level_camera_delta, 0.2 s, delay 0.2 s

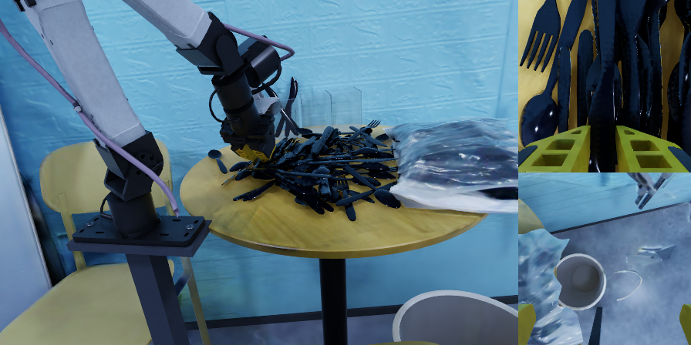R 530 -31 579, 12 87 48, 97 -1 -24, 94. L -31 250 692, 17 90 39, 90 3 -44, 15. Camera 283, -5 38 92, 99 12 0

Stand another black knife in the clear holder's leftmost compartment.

R500500500500500500500 L502436501501500499496
